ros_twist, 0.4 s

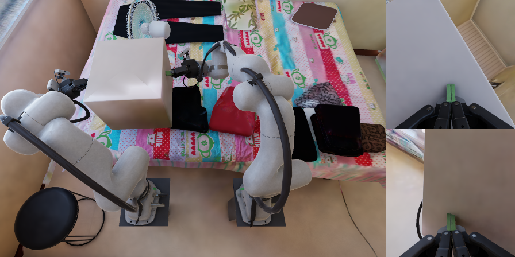R 508 154 349, -45 82 35, 29 51 -81, 0. L 489 513 331, 34 -89 31, -53 9 84, 0. Camera -195 35 1133, 45 -1 -89, 0 -100 1

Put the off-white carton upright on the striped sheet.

right_twist: {linear: {x: 0.003, y: 0.034, z: -0.006}, angular: {x: 0.00, y: -0.01, z: 0.03}}
right_gripper: {position: 0.000}
left_twist: {linear: {x: -0.007, y: 0.046, z: 0.000}, angular: {x: 0.01, y: 0.00, z: 0.09}}
left_gripper: {position: 0.000}
